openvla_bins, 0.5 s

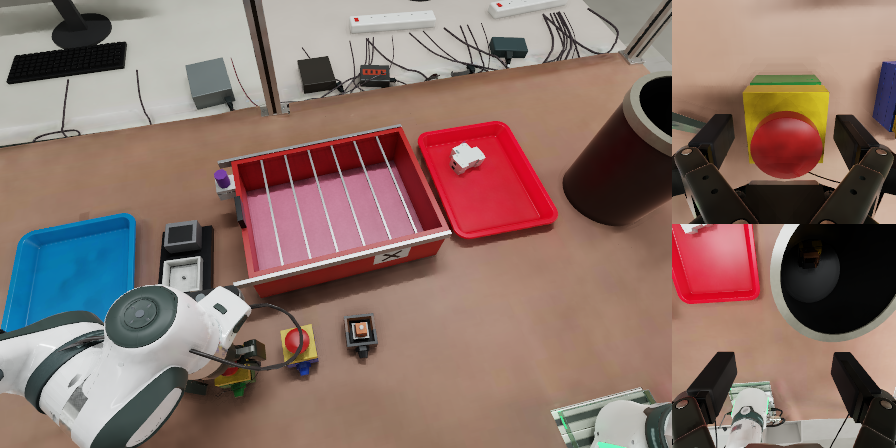R 601 -219 535, 3 48 88, 99 -14 4, 82. L -199 270 692, 0 48 88, 98 -17 9, 83. Camera 790, -1 -48 -88

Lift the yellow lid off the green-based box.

91 151 123 132 129 129 255 128 128 129 128 128 128 255
